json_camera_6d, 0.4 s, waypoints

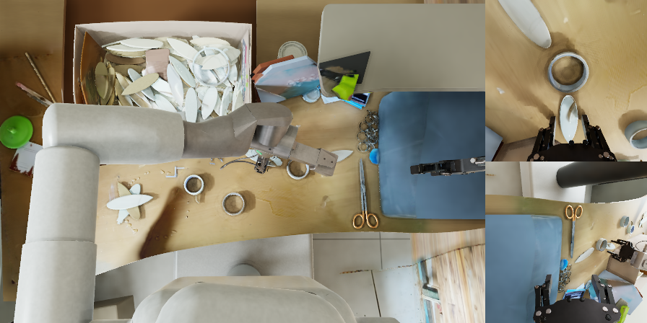R 388 19 872, -58 13 80, -81 -6 -58, 68. L 51 -10 991, 0 17 99, -30 94 -16, 43. Camera 988, 0 -17 -98
{"right": {"position": [0.388, 0.019, 0.872], "rotation": [0.028, 0.990, -0.142, -0.812, -0.060, -0.580], "gripper": 0.068}, "left": {"position": [0.051, -0.010, 0.991], "rotation": [0.954, 0.296, -0.049, -0.300, 0.940, -0.164], "gripper": 0.043}}

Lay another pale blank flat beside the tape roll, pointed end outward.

{"right": {"position": [0.388, 0.019, 0.872], "rotation": [0.028, 0.989, -0.142, -0.812, -0.061, -0.580], "gripper": 0.070}, "left": {"position": [0.051, -0.012, 0.971], "rotation": [0.955, 0.294, -0.051, -0.298, 0.940, -0.167], "gripper": 0.044}}
